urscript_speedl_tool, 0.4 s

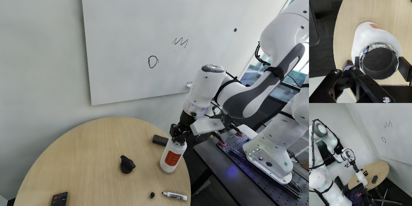R 212 430 387, 1 100 0, -92 1 -38, 63. Camera 655, 12 55 83, 98 -21 0

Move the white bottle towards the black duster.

speedl(in_tool([0.001, 0.001, -0.004, 0.01, 0.01, 0.00]), a=5)
rq_move(1)
